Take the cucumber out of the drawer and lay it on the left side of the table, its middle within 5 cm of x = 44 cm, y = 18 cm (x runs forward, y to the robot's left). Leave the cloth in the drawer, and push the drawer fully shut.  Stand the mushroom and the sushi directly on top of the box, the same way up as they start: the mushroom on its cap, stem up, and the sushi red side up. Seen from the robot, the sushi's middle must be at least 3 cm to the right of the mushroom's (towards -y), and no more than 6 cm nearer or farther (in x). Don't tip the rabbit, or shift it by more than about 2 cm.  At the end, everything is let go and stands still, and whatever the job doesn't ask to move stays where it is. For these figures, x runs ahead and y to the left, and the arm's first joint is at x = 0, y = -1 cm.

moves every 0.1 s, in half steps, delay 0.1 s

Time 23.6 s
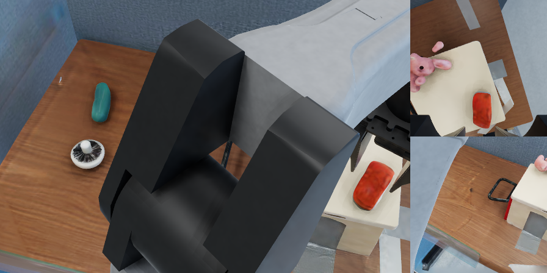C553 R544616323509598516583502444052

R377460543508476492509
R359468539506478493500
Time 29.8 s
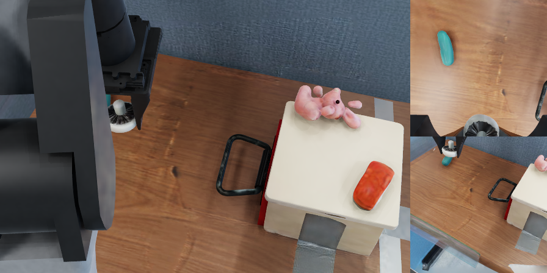C553 R474627347504599513599497488043

R494454517517500506490
R494458515516500504490
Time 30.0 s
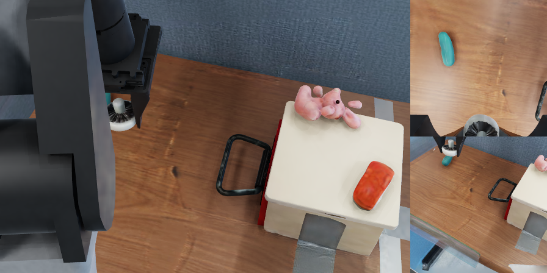C553 R474625348503599516599498488043

R498472510510500502490
R499490504
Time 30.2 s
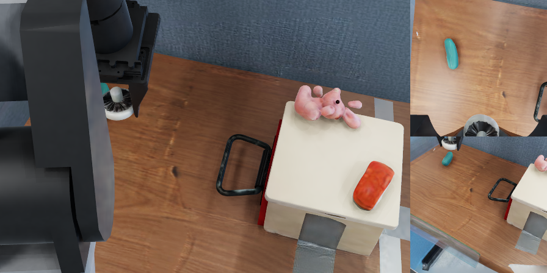C553 R474621349503598521599500488043

hold
R500506498
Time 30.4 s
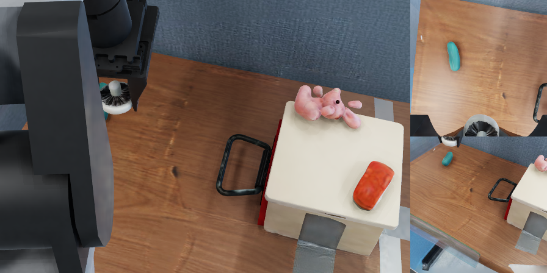C553 R474621349502598521599500488043

R500506498
R500504498
R500504498
